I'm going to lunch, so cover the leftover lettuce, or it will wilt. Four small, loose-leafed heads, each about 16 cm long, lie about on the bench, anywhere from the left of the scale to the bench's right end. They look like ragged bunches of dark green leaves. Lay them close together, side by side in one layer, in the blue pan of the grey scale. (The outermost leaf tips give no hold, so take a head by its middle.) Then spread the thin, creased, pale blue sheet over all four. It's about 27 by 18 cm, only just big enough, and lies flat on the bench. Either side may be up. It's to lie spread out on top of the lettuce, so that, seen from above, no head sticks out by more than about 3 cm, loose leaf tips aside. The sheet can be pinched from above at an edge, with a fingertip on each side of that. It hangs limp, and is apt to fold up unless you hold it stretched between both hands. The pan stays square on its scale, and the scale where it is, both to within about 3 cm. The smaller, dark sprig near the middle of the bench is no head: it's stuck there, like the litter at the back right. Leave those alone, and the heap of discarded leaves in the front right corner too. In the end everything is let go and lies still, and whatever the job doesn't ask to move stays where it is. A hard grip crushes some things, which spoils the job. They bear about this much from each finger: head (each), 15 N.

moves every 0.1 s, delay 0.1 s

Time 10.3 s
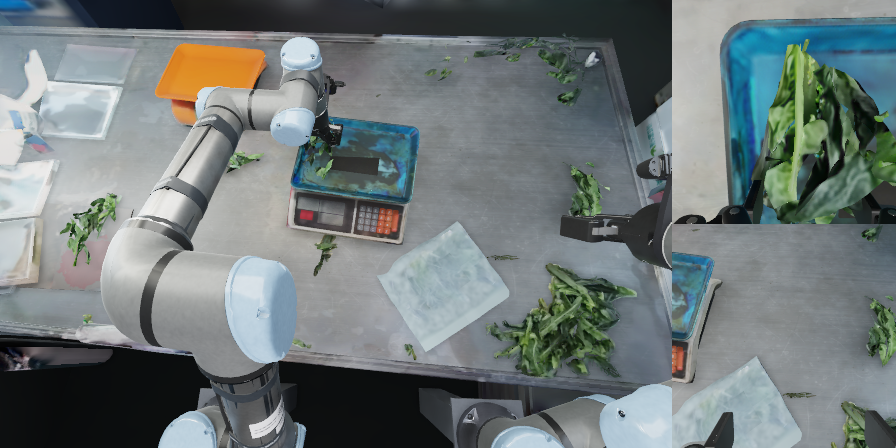C569 R595636303502588547600500497088 L480705386500600499598500481063

L479452504501478500525
L469467505501464500525
L462481506500455500525
L456493507500448500514
L453500507500445500500
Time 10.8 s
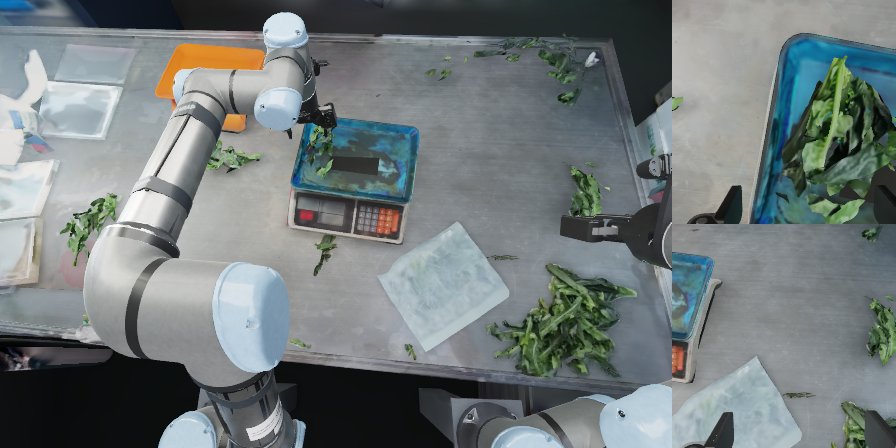C569 R595636303502588547600500497088 L472694387500600500599500512087

L451506507500443500500
L450509507500442500500
L449511508500442500500
L449513508500442500500
L450515507500442500500
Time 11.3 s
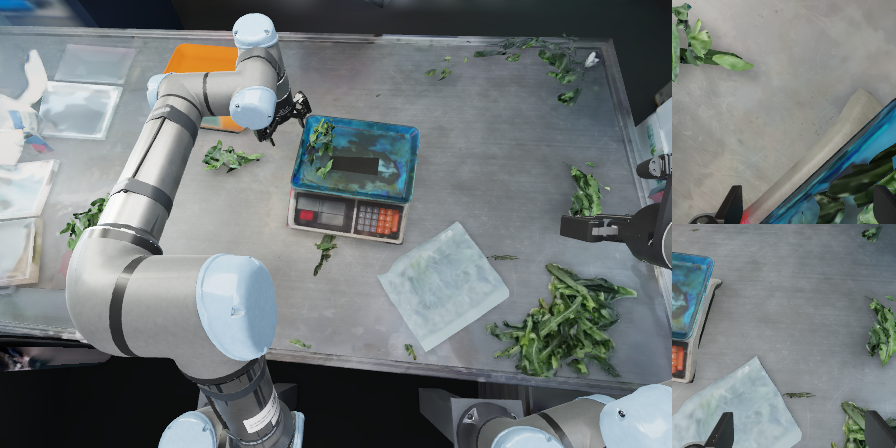C569 R595636303502588547600500497088 L457697389500600500575500566087

L451517507500442500500
L441528508500451500500
L430537510500459500500
L423547511500469500500
L420553512500476500500
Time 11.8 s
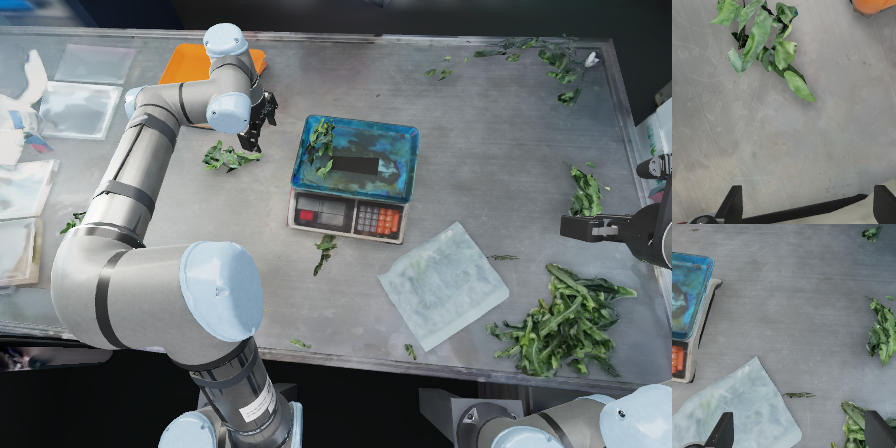C569 R595636303502588547600500497088 L442703391500600500536500593087

L427552510500481500500
L434549509500485500500
L449539506500489500500
L461530505500492500500
L475520503500495500500
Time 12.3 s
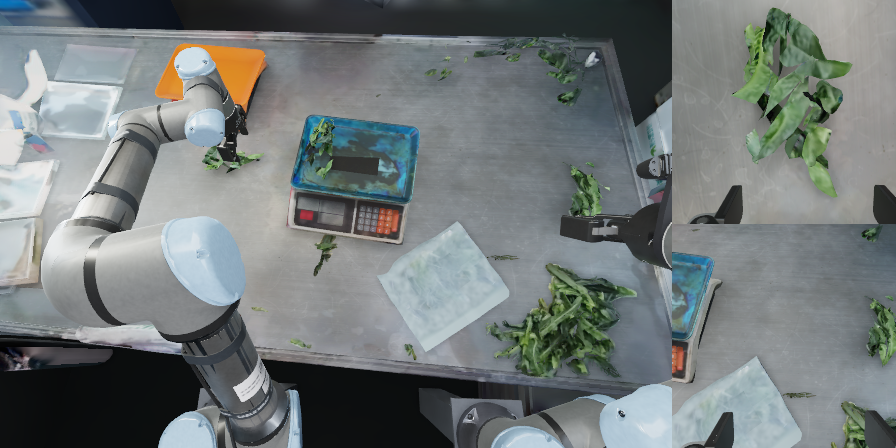C569 R595636303502588547600500497088 L422717393500600500517500598087

L485512502500497500500
L491507501
L495503500
L497502500
hold
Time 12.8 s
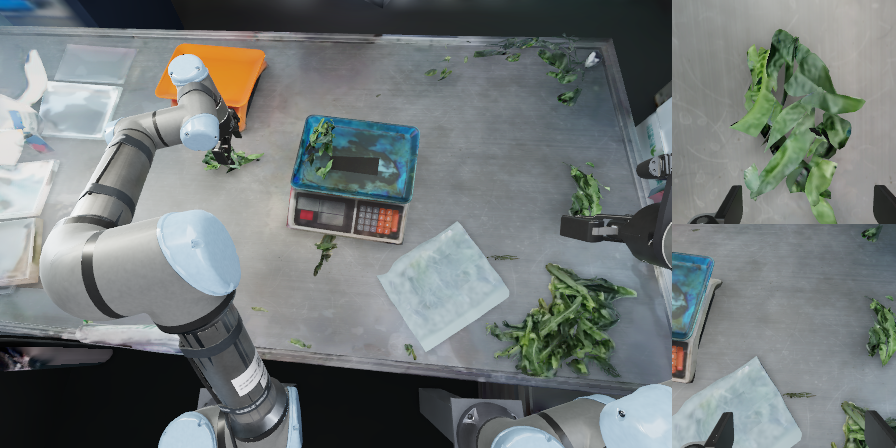C569 R595636303502588547600500497088 L417721394500600500514500599087

hold
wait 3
L500507499500496500500
L500514499500492500500
L497526499500492500500
L494536500500493500500
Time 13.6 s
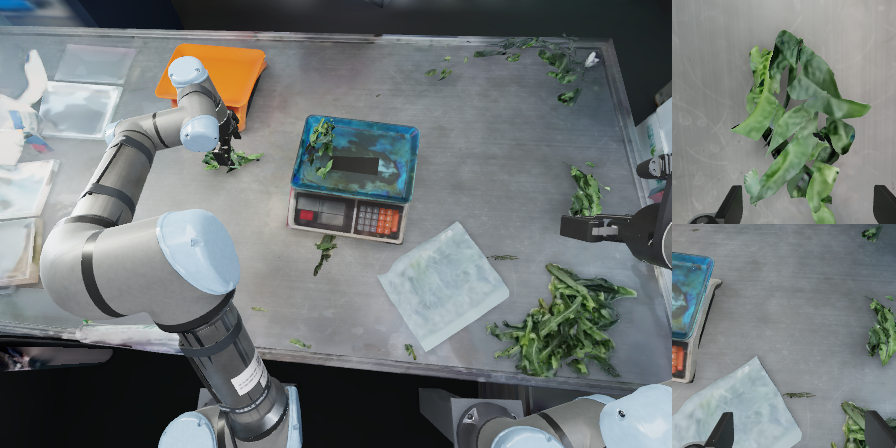C569 R595636303502588547600500497088 L416723394500600500511500599087

L493536500500496500484
L493534500500498500484
L495525500500499500466
L497517500500500500466
L498510500500500500476
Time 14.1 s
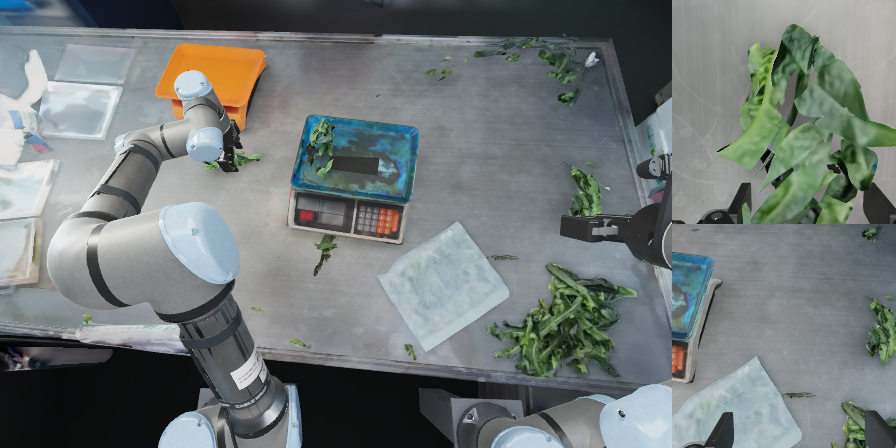C569 R595636303502588547600500497088 L415733394500600500507500600071

L499505500500500500482
L500494500500500500493
L500485500
L500467500
L500450501
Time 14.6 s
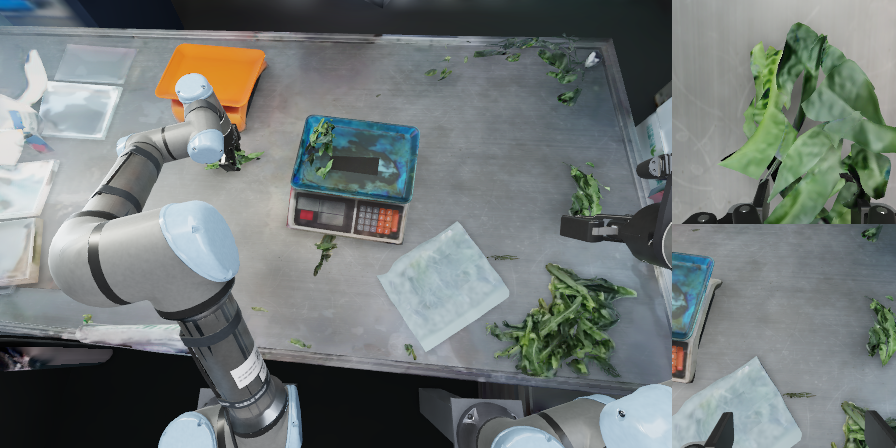C569 R595636303502588547600500497088 L415733393500600499506501600053

L500432502
L500420501
L500420501
L500423500
L500438500
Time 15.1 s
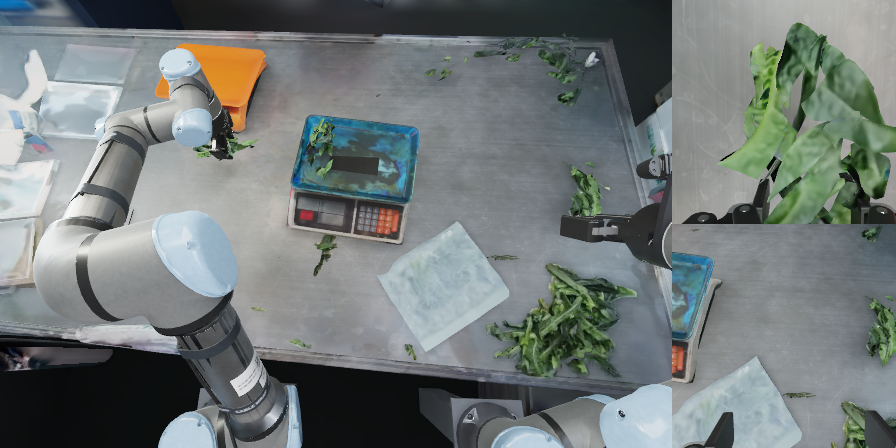C569 R595636303502588547600500497088 L414713394500600499506501600053

L500451500
L500467500
L500479501
L500487501
L500491501
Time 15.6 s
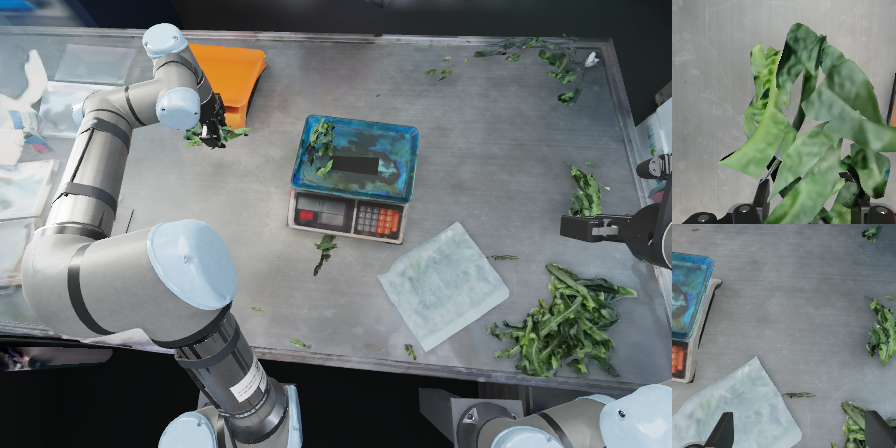C569 R595636303502588547600500497088 L415703393500600499506501600053

L500494501
L500495500
L500496500
L500497500
hold
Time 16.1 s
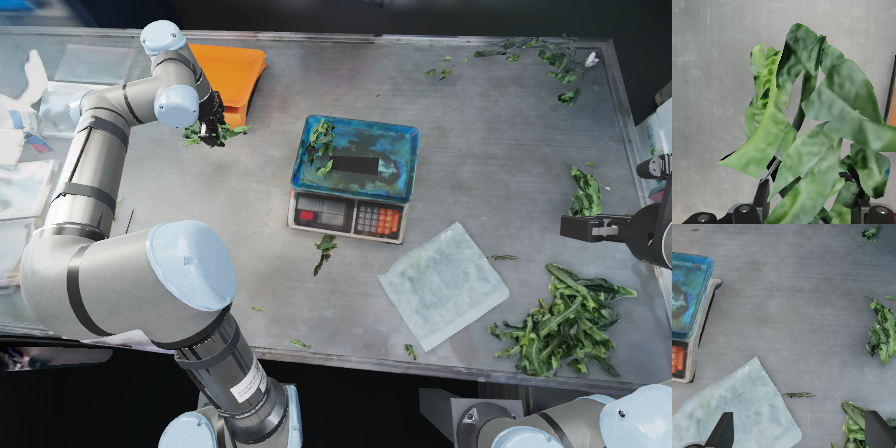C569 R595636303502588547600500497088 L414701394500600500506500600053

hold
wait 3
L508500499500504500500
L515499497500509500500
L531497495500518500500
L545496492500526500500
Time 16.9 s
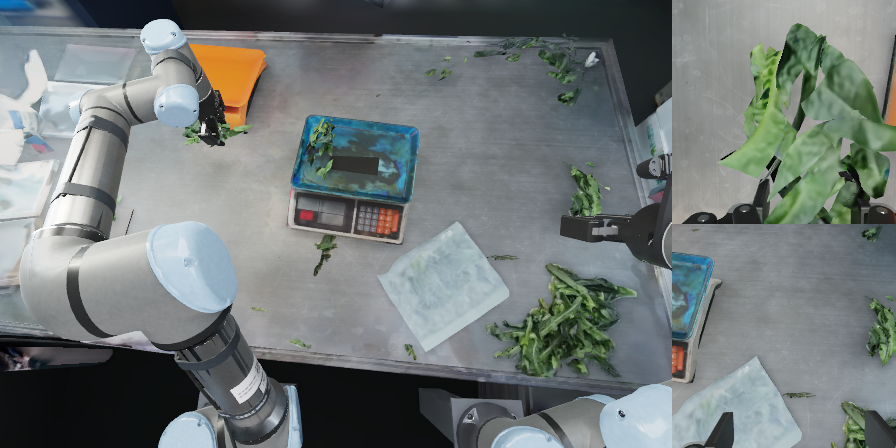C569 R595636303502588547600500497088 L416700393500600500511500599053

L562493489500536500500
L575492486500544500500
L586490484500550500500
L593489482500554500500
L597489481500556500500
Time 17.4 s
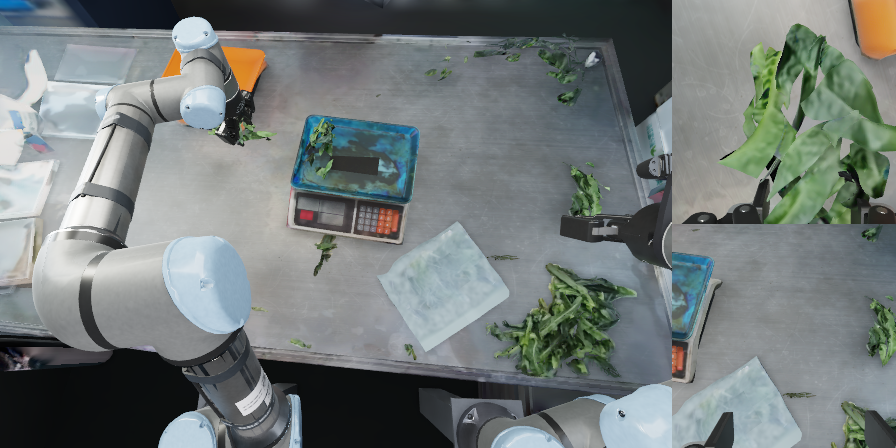C569 R595636303502588547600500497088 L434698391500600500546500589053

L599489480500557500500
L599489480500558500500
L600488480500558500500
L600487481500558500500
L600487481500558500500
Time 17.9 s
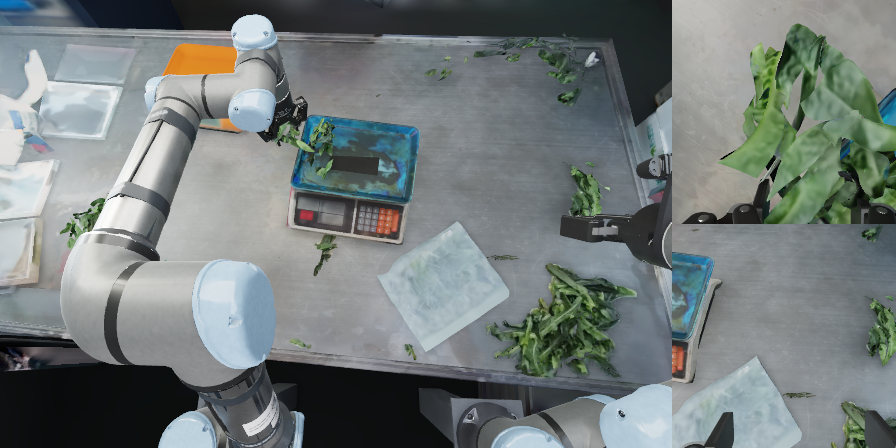C569 R595636303502588547600500497088 L467694386500600500590500543053

L592493483500556501500
L584500484499554501500
L567515487499542501500
L553528490499531500500
L534541493500519500500
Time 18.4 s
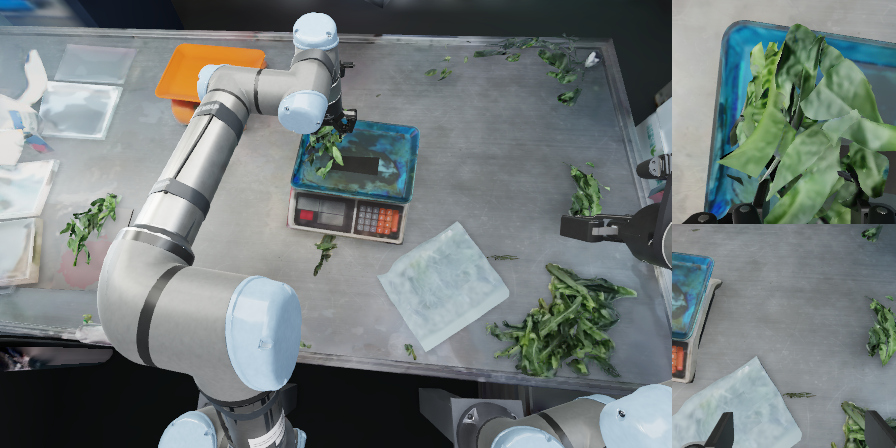C569 R595636303502588547600500497088 L492693382500600500600500491053

L521550496500510500500
L511548497500505500500
L505542498
L502530498
L501521499
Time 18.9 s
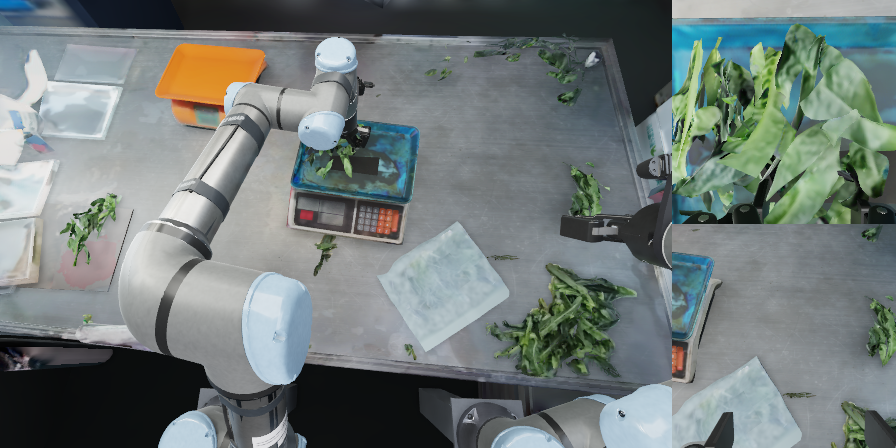C569 R595636303502588547600500497088 L496706381500600501598500482053

L501513499
L501508499
L501505499
L501504499
L501503499
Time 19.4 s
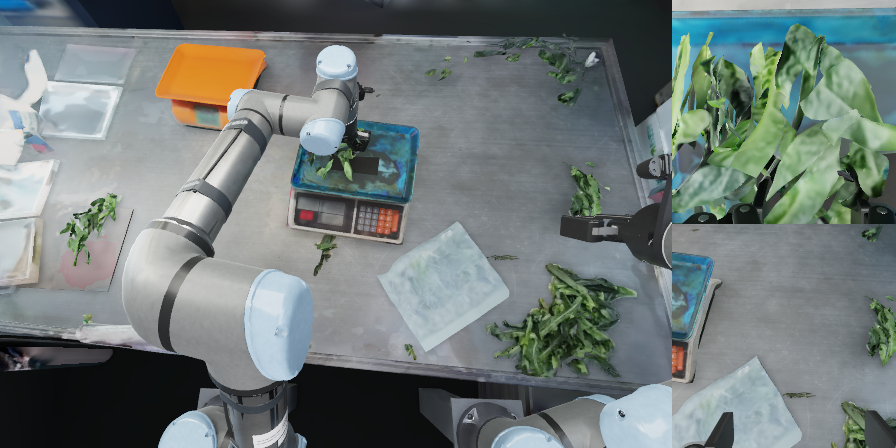C569 R595636303502588547600500497088 L496708381500600501598500482053

L501502499
hold
hold
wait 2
L499500500500500500509
L499501500500500500509
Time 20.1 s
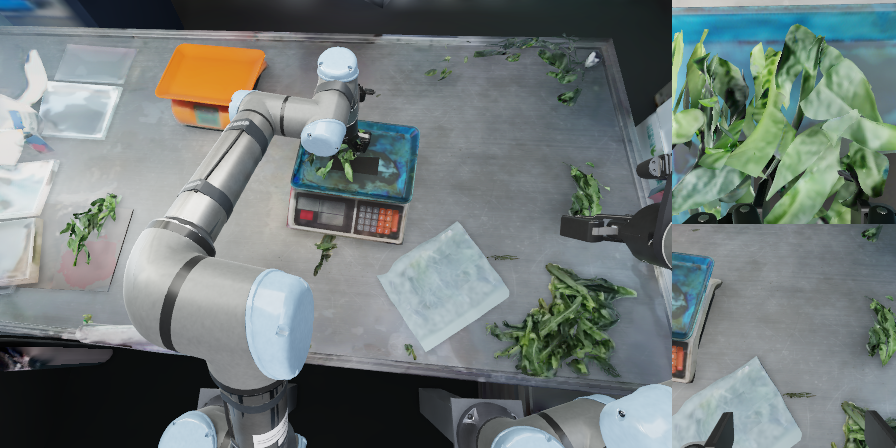C569 R595636303502588547600500497088 L497709381500600500598500482053

L499492500500500500509
L499483500500500500509
L498465500
L497447501
L474445496500501500525
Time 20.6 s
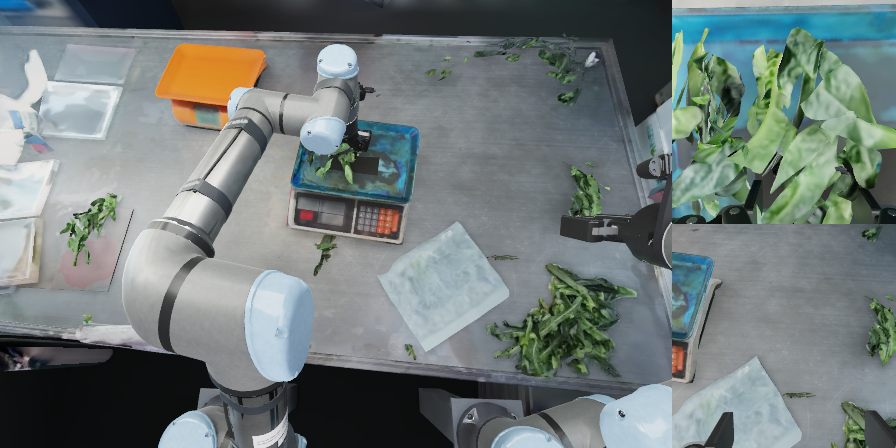C569 R595636303502588547600500497088 L497705381500600500598500482063

L452447492500502500525
L427462487500503500525
L409477483500504500525
L398490480500505500514
L393498478500505500500
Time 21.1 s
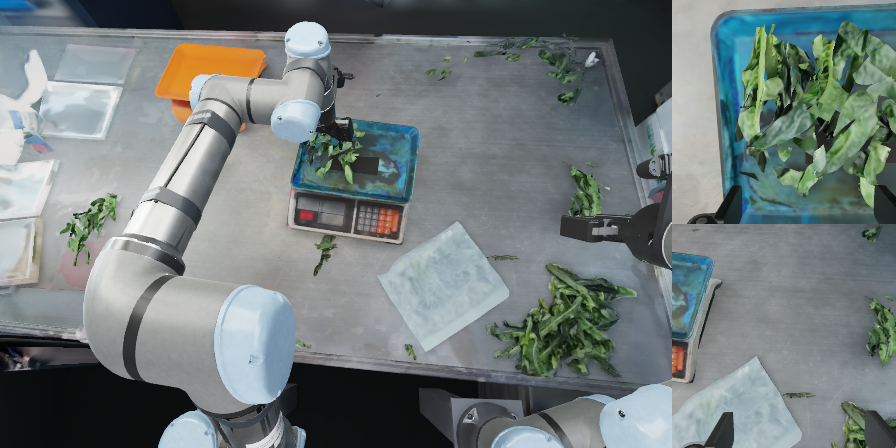C569 R595636303502588547600500497088 L479693377500600499598500479087

L390502478501505500500
L389503477501505500500
L388504477501505500500
L388504477500505500500
L388505477500505500500
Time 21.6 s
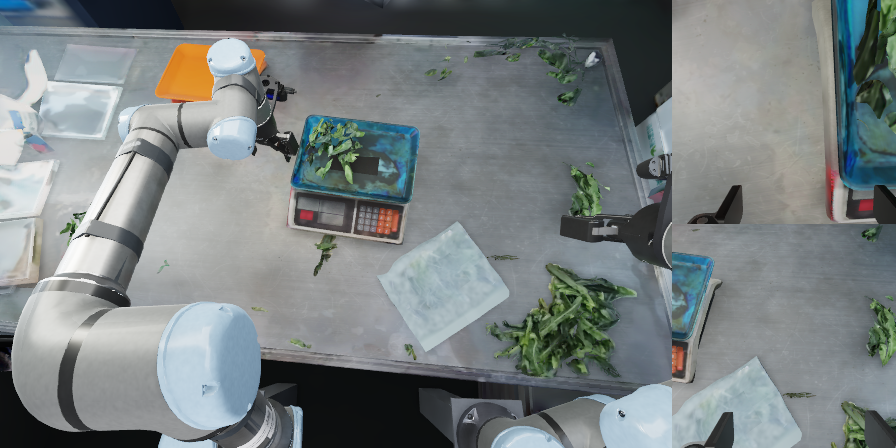C569 R595636303502588547600500497088 L449694371500600500597500474087

L388505477500505500500
L388505477500505500500
L388505477500505500500
L388504477500505500500
L388504477500505500500
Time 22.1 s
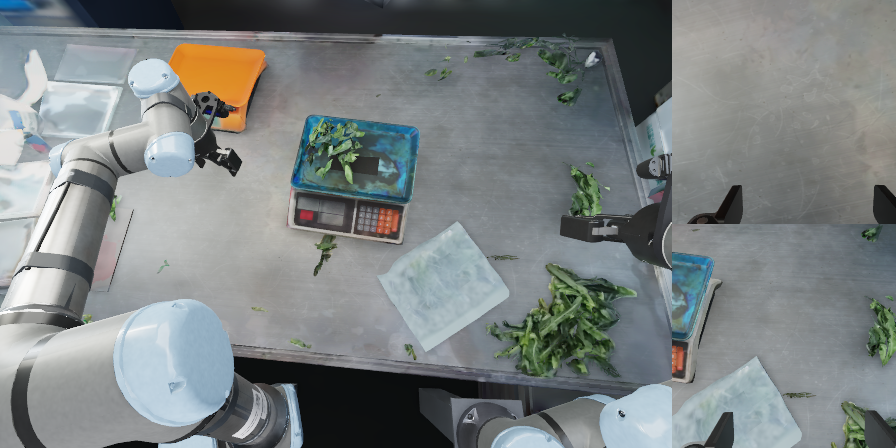C569 R595636303502588547600500497088 L412696363500600500595500468087

L388504477501505500500
L388505477501505500500
L388505477501505500500
L388505477500505500500
L388506477500505500500
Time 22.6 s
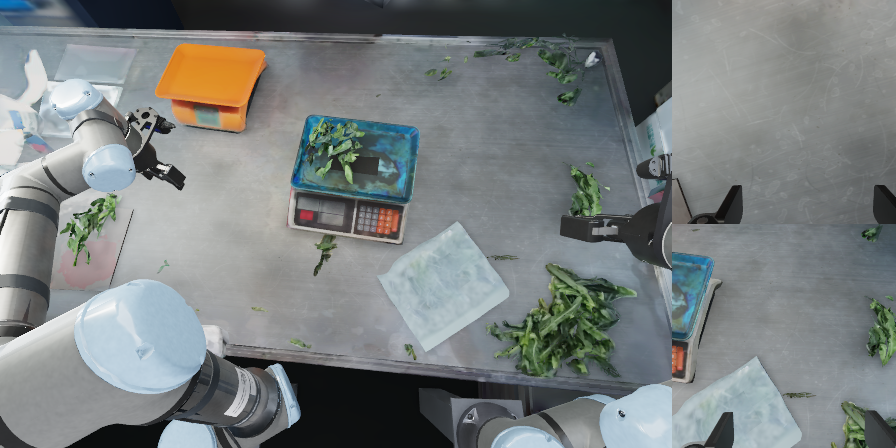C569 R595636303502588547600500497088 L379697355500600500593500463087

L387505478500505500500
L387509478500505500500
L388513478500505500500
L390523478500505500500
L393531478500504500500
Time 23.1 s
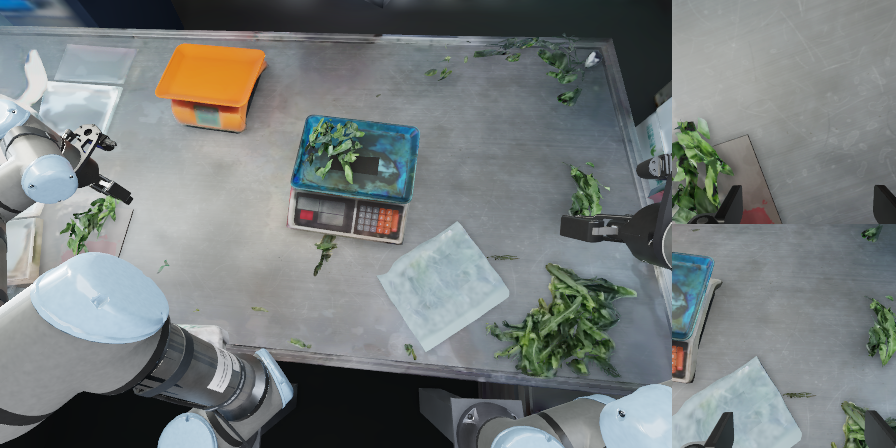C569 R595636303502588547600500497088 L346700348500600500591499458087

L399541480500504500500
L405548481500503500500
L417548483500503500500
L428546485
L445536488
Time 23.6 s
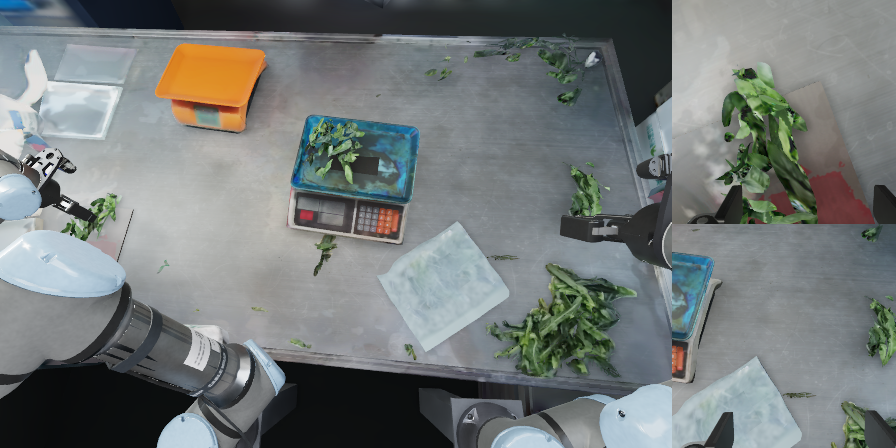C569 R595636303502588547600500497088 L320712343501600500589499455087

L459528491
L473518494
L483510497
L490505498
L494502499
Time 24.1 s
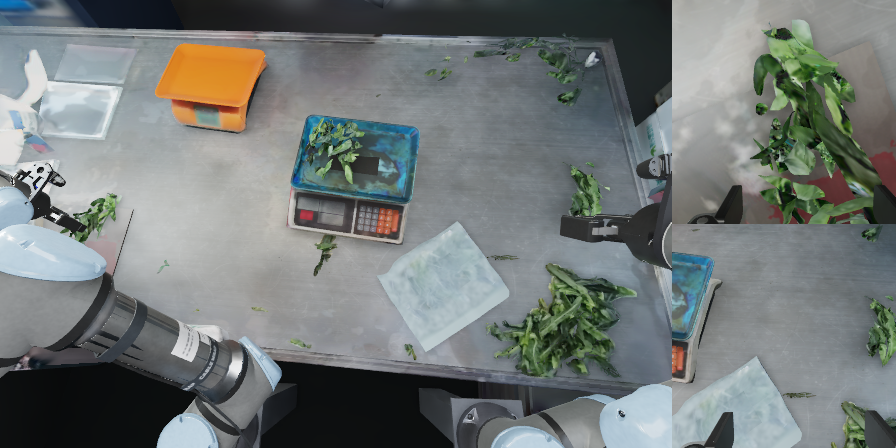C569 R595636303502588547600500497088 L309720340501600500589499454087

L496500500
L497500500
L498499500
hold
hold
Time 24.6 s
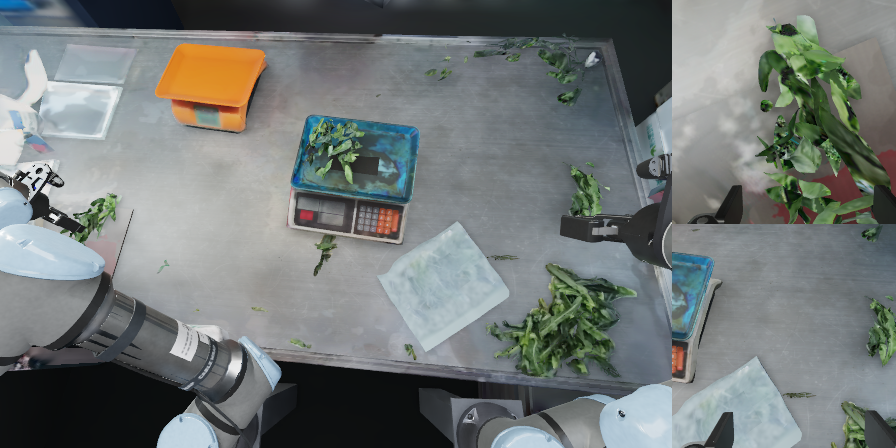C569 R595636303502588547600500497088 L308720340501600500589499454087

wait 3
L502501499500497500500
L504503499500493500500
L507504498500487501500
L509506496500482500500
L511507496500479500500
L512507497500477500500
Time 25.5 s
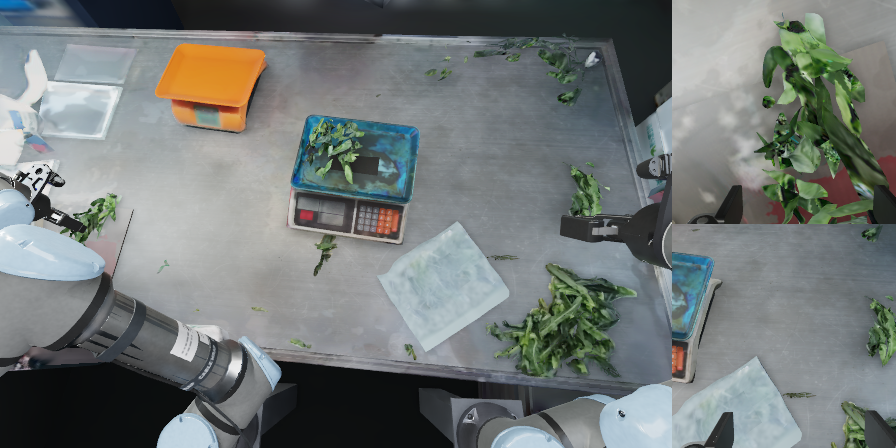C569 R595636303502588547600500497088 L309721339500600500593500464087

L512511499500478500500
L511515501500480500500
L510523506500485500500
L508530511500490500500
L507531512500495500484
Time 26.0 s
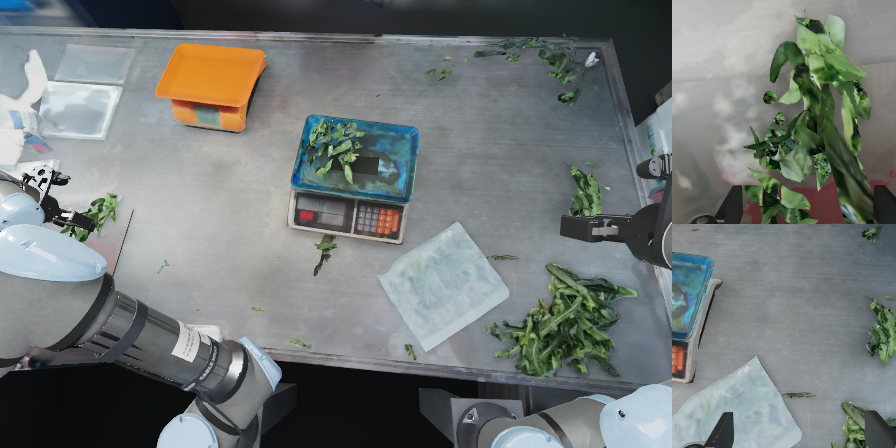C569 R595636303502588547600500497088 L311725339500600500599500483087

L505529512500497500484
L504522509500499500466
L503516506500499500466
L503510503500500500476
L502506501500500500482
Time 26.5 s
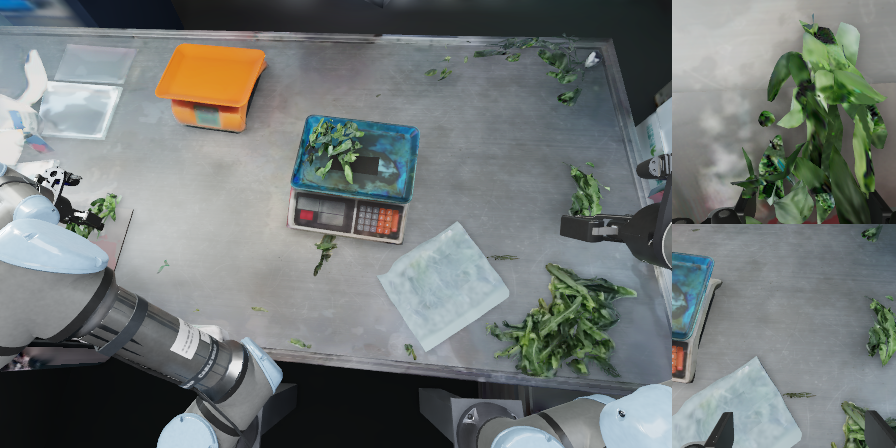C569 R595636303502588547600500497088 L312732342500600500599500486061

L502495500500500500492
L502486500
L503468500
L503450500
L515434503
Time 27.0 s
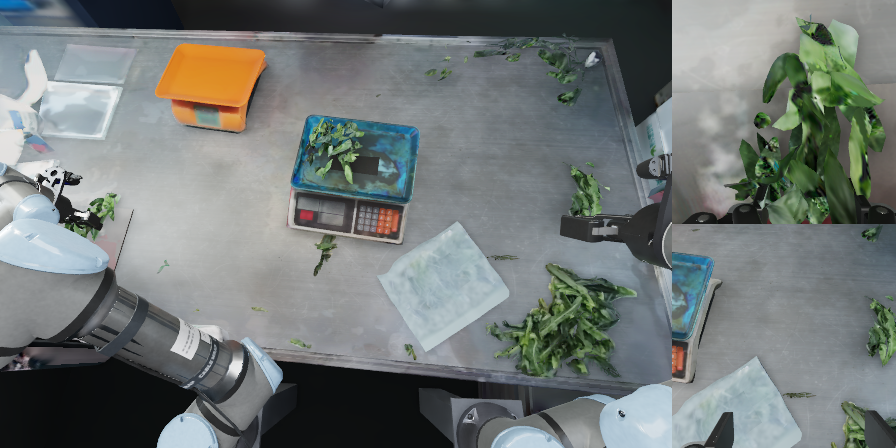C569 R595636303502588547600500497088 L312728342500600500599500486053

L529423505
L549428508
L566436511
L570449511
L569461510
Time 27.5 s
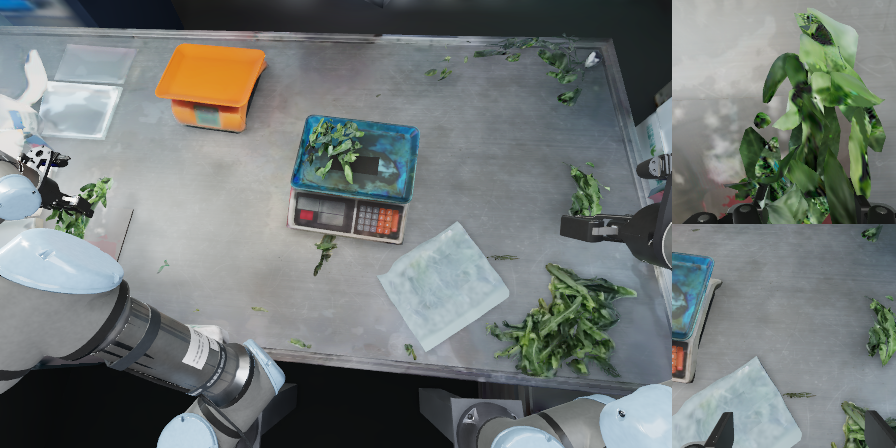C569 R595636303502588547600500497088 L322710345500600500599500486053

L556472508
L544480506
L529487503
L518492502
L510495501
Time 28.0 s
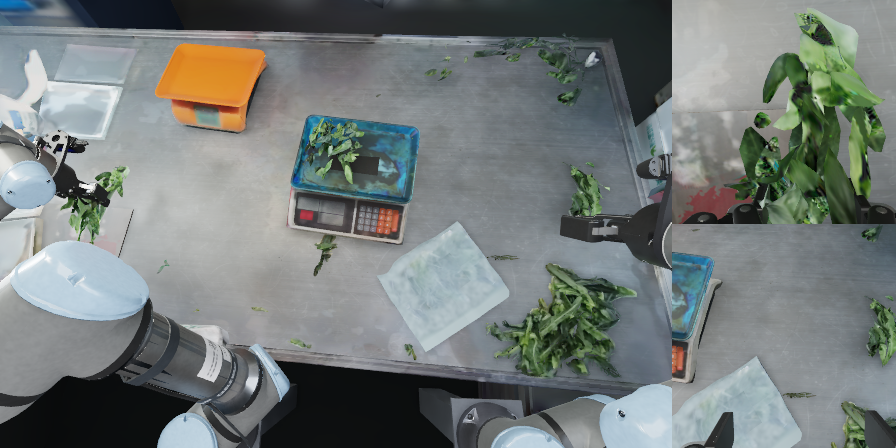C569 R595636303502588547600500497088 L338701347500600500599500486053

L505497500
L503498500
L502499499
hold
hold
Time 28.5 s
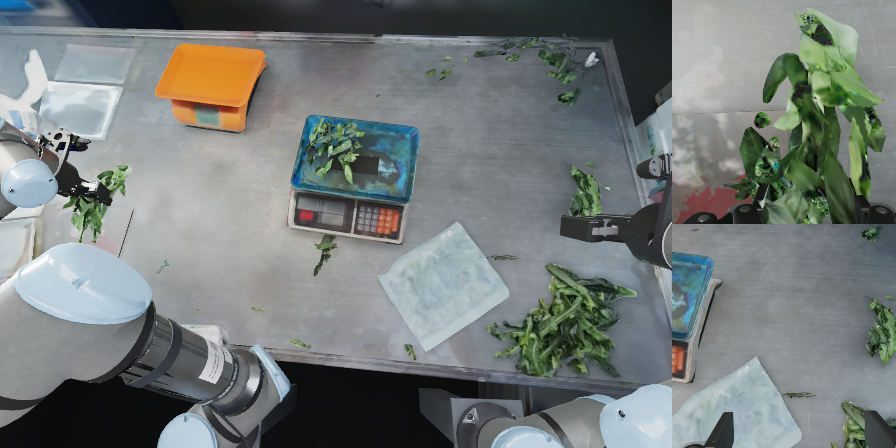C569 R595636303502588547600500497088 L339701348500600500599500486053

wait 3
L509500502
L518499504
L538498507
L554496509
L575495512
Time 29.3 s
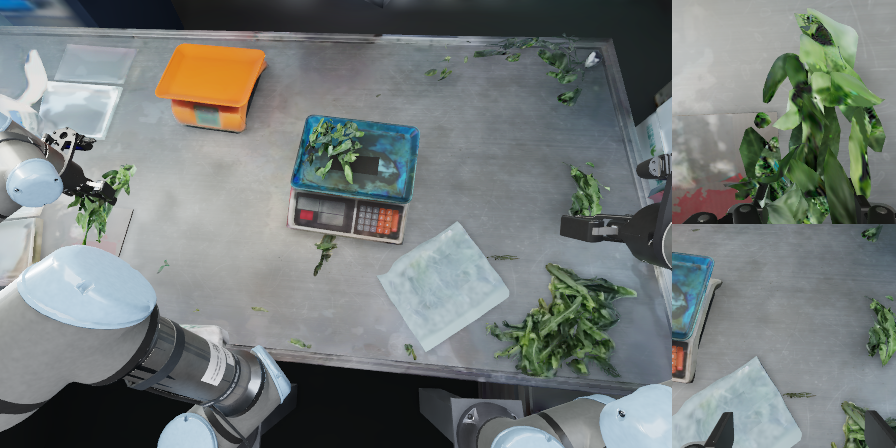C569 R595636303502588547600500497088 L344700348500600500599500486053

L591494515500501500500
L604493517
L611493518
L615493518
L617493517500501500500
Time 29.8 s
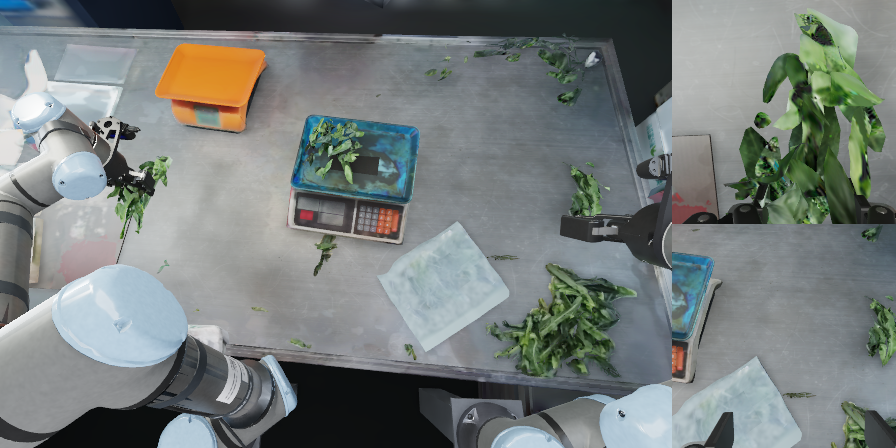C569 R595636303502588547600500497088 L375698354500600500599500486053

L618493517
L618492517
L618492517500501500500
L618492517
L618491519
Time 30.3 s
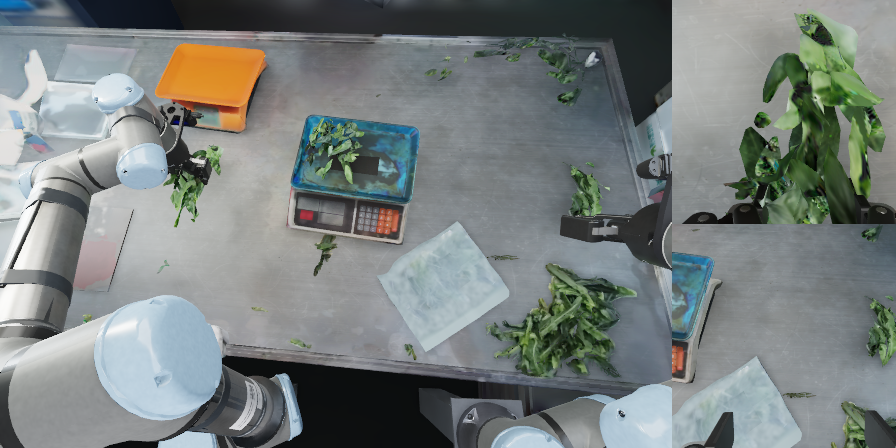C569 R595636303502588547600500497088 L410696360500600500599500485053

L618492519500502500500
L618493519
L618493519
L618493518
L619493518
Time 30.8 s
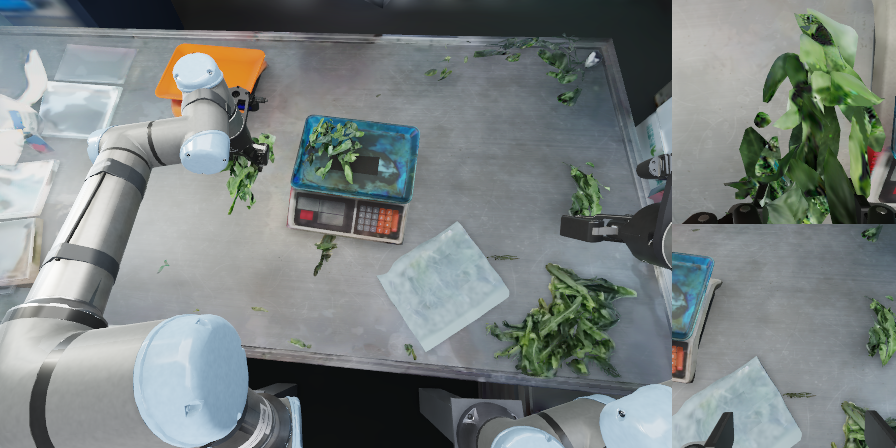C569 R595636303502588547600500497088 L445694367500600500599500483053

L619493518
L619493519500501500500
L619493519
L619493519
L617495518
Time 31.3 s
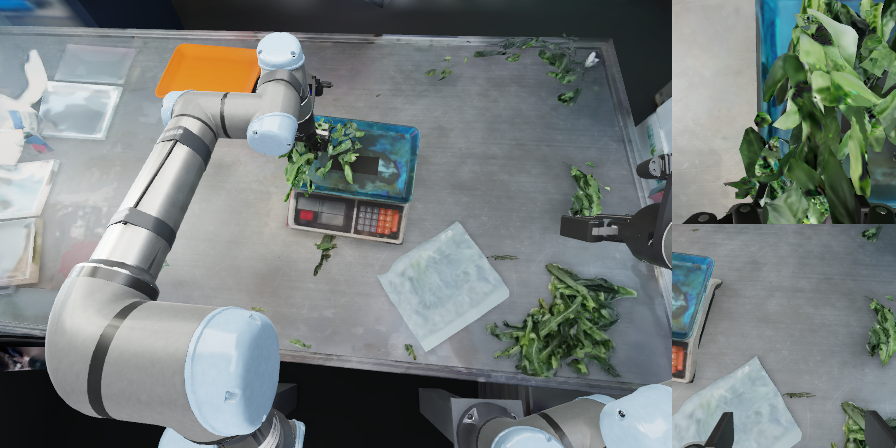C569 R595636303502588547600500497088 L477692373500600500598500483053

L615496517500501500500
L597511515
L580525512
L554541509
L533552506
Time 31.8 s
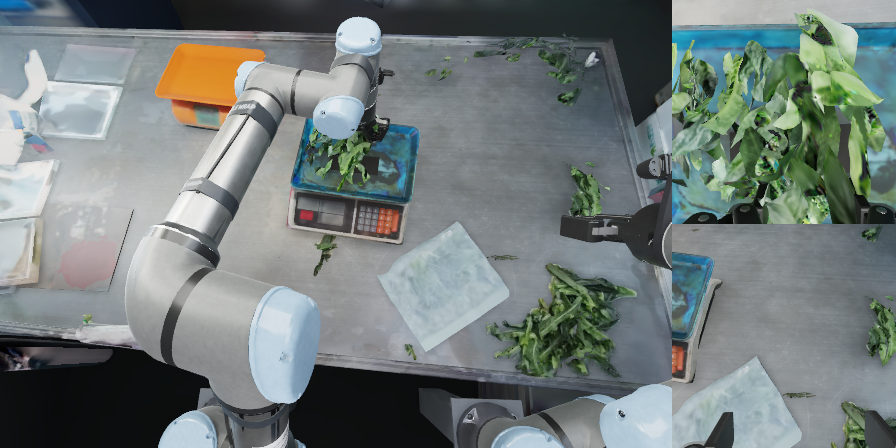C569 R595636303502588547600500497088 L510694378499600499598501482053

L518549505
L508544503
L503532501
L501522501
L501513500
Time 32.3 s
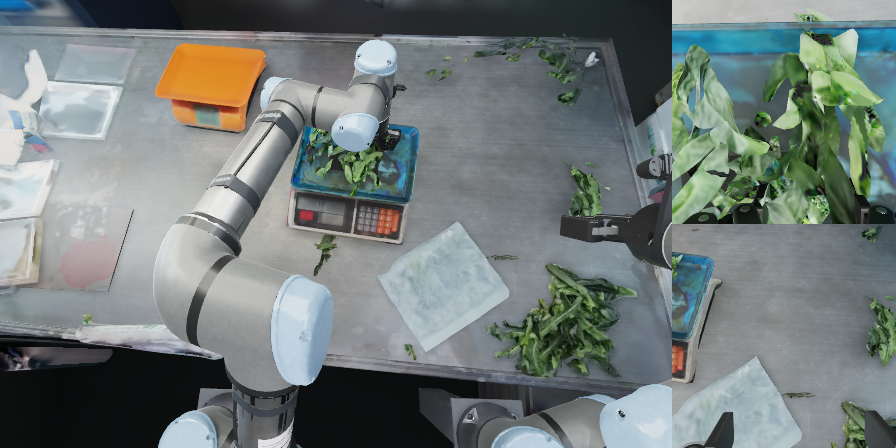C569 R595636303502588547600500497088 L514706379499600500598501482053

L501508500
L501505500
L501503501
L500502501
hold
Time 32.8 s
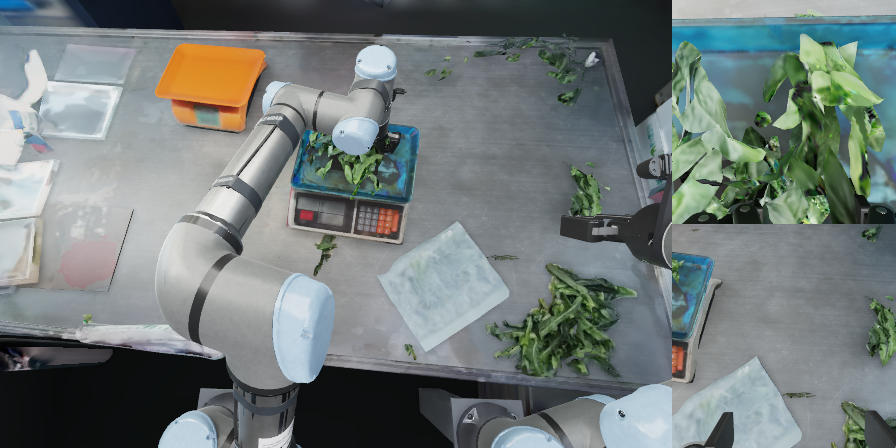C569 R595636303502588547600500497088 L514708379499600500598501482053

hold
hold
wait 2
R505507504499500500500 L500500500500500499509
R509513507497500500500 L500501500500500499509
R519527515495501501500 L500492500500500500509
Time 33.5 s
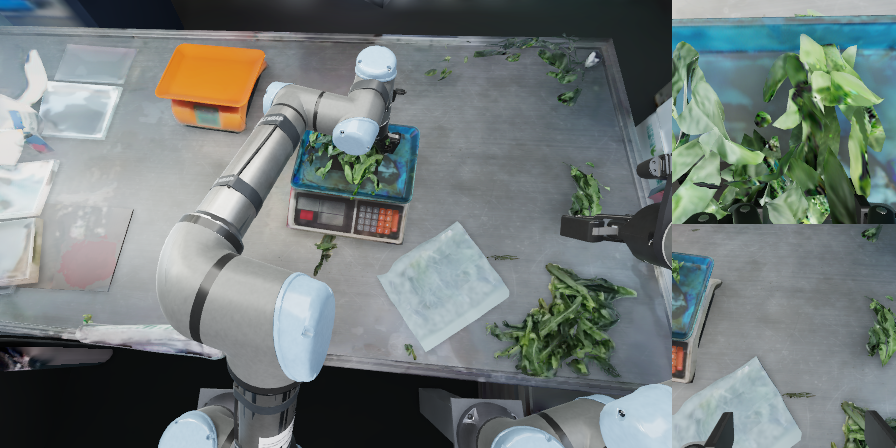C569 R596636304502588547600500497088 L514708379500600500598500482053

R527539521492501501500 L499483500500500500509
R539555529489502501500 L499465498
R547566535487502501500 L499447497
R554576540486503502500 L495443474501495500500
R558581543485503502500 L492444451501490500500
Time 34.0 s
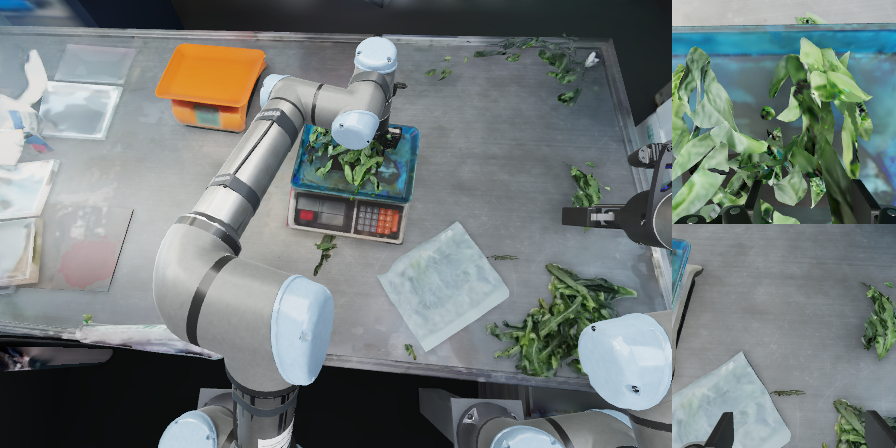C569 R606650312502593538600500495088 L514700379500600500598500482062

R561585544484503502500 L489458426500484500500
R562586545483503502500 L487473407500481500500
R562585545484503502500 L485487396500478500500
R562586546484503502500 L484497390500477500500
R563585546484503502500 L483508388500477500500
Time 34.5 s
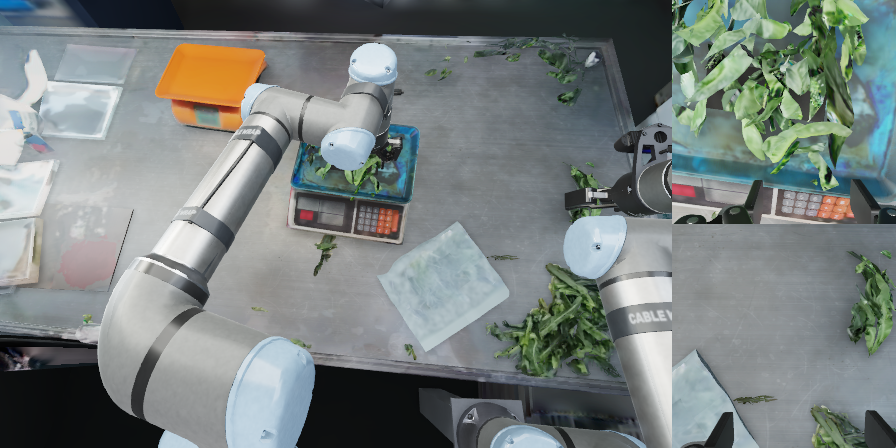C569 R623676326502598521600500492088 L511690355500600500600500500062

R564584547483503502500 L483516387500477500500
R565583548486503502500 L483525388500477500500
R566581549488502501500 L483531389500477500500
R566578550491502501500 L484534392500478500500
R566574550493501501500 L484536395500478500500
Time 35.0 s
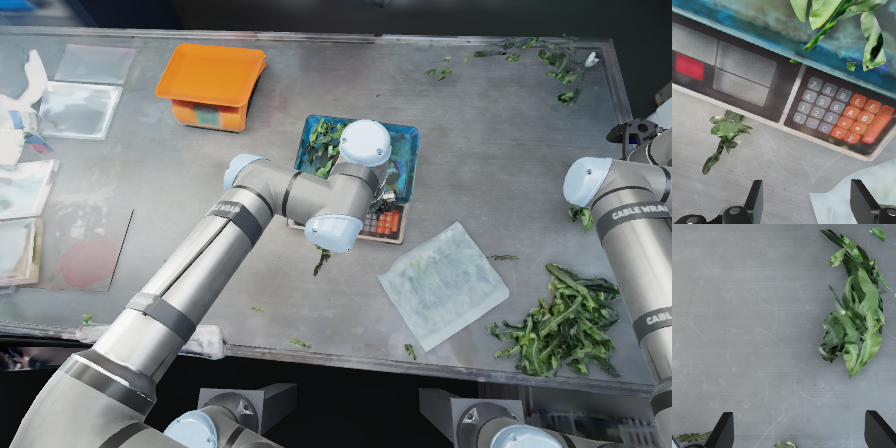C569 R640698339501600507599500489088 L508695325500600500598500522062

R560565545494501501500 L486533407500481500500
R554557540495501500500 L487529418500483500500
R542544531496501500500 L490523436500487500500
R532533523 L492518452500490500500
R521522515 L495512468500494500500
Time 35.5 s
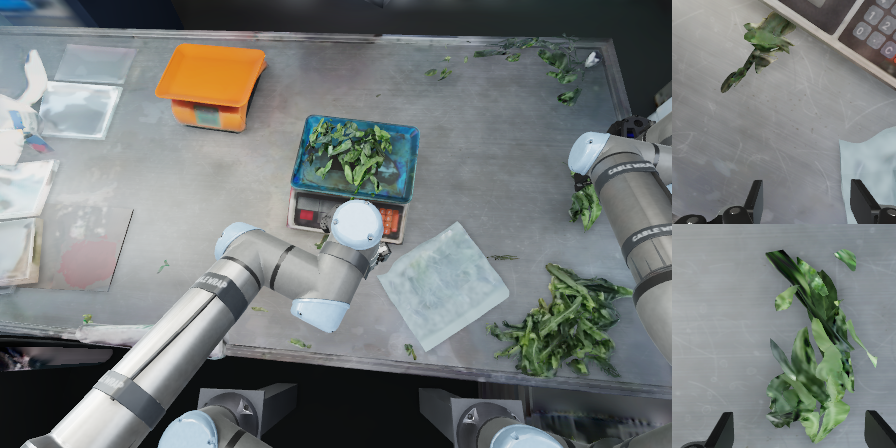C569 R658718354500600501599500488088 L504704297500600500591500541062

R513513509 L497507481500496500500
R507507505 L498504489
R504503502 L499502494
R502502501 L499501496
L499501497
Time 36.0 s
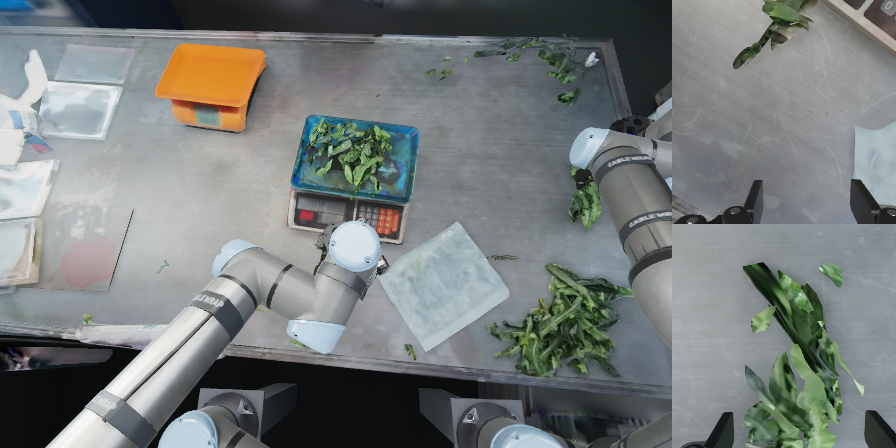C569 R661721356500600500599500488088 L503706292500600500590500544062

L500500498
hold
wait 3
R498504505500502500500
R496509509500504500500
R496518516500505500500
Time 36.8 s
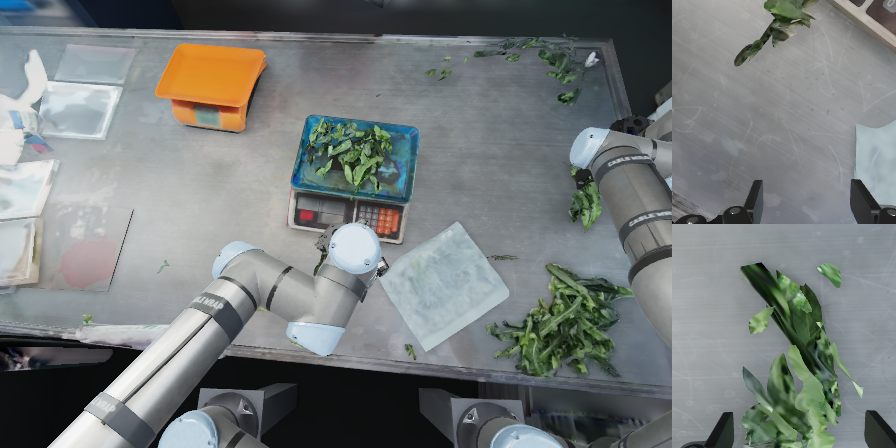C569 R661721356500600500599500487088 L503706292500600500590500544062

R497524521500504500500
R499529524500503500500
R501532525
R502529522501501500484
R502524518501501500484
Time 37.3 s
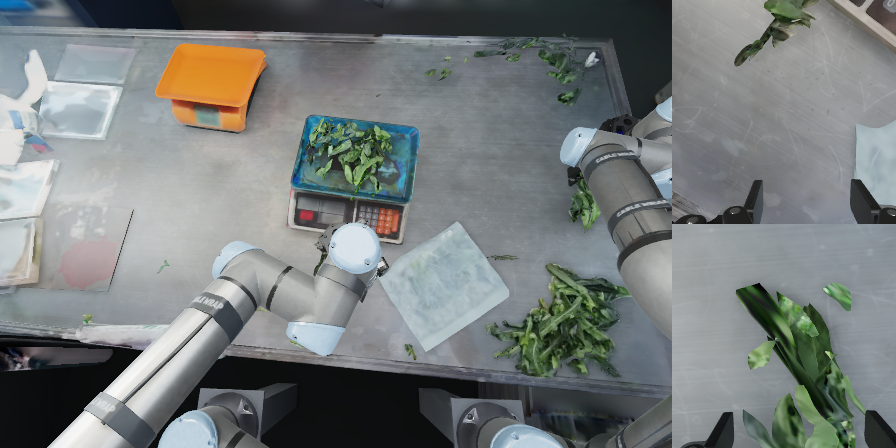C569 R661729362500600499599500483088 L503706292500600500590500544062

R501517513501500500466
R500512508500500500466
R499507505500500500479
R499504503500500500482
R499494502500500500495
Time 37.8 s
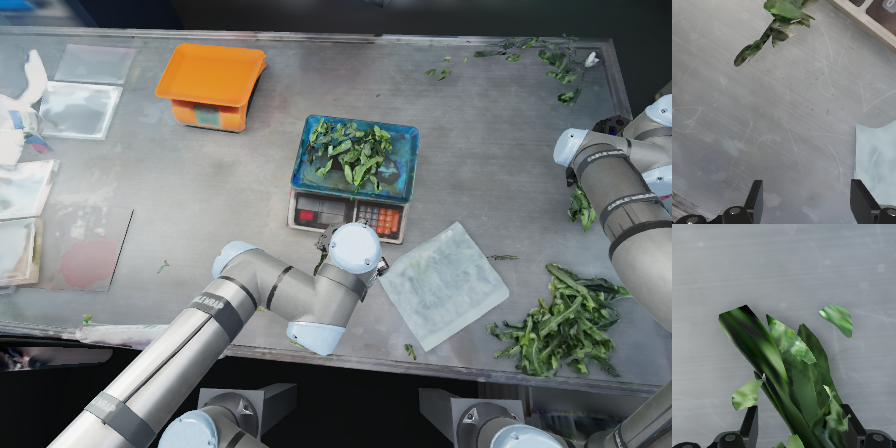C569 R661734365500600500599500483054 L503706292500600500590500544062

R499485501
R499467501
R498451501
R487434503
R475423504
